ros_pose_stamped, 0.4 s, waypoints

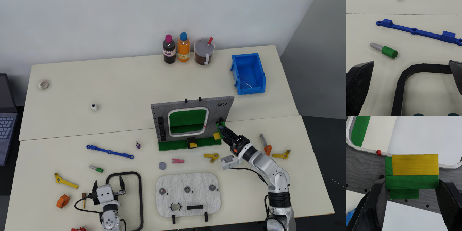R 401 -150 207, 78 60 -20, 6 24 97, 48. L 310 268 40, 93 16 -33, 16 -99 -5, 83. Camera 79 22 1017, 44 -2 -90, -8 -100 -2
right_pose: {position: {x: 0.4006, y: -0.1501, z: 0.2069}, orientation: {x: 0.285, y: 0.719, z: 0.544, w: 0.325}}
right_gripper: {position: 0.0477}
left_pose: {position: {x: 0.3102, y: 0.2684, z: 0.0397}, orientation: {x: -0.814, y: -0.050, z: -0.575, w: 0.065}}
left_gripper: {position: 0.0826}

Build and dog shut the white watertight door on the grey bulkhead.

right_pose: {position: {x: 0.4292, y: -0.1540, z: 0.2321}, orientation: {x: 0.344, y: 0.618, z: 0.618, w: 0.342}}
right_gripper: {position: 0.0344}
left_pose: {position: {x: 0.3102, y: 0.2684, z: 0.0398}, orientation: {x: -0.814, y: -0.050, z: -0.575, w: 0.065}}
